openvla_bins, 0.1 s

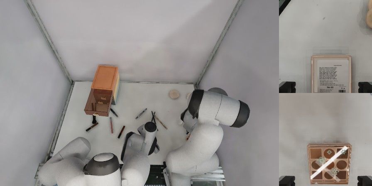R 388 322 1165, -21 69 69, 72 59 -37, 76. L 59 351 1129, -1 57 82, -60 -66 45, 77. Camera 1181, 2 -56 -83

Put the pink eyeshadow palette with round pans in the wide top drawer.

128 128 128 129 128 129 255 128 128 128 128 128 128 255
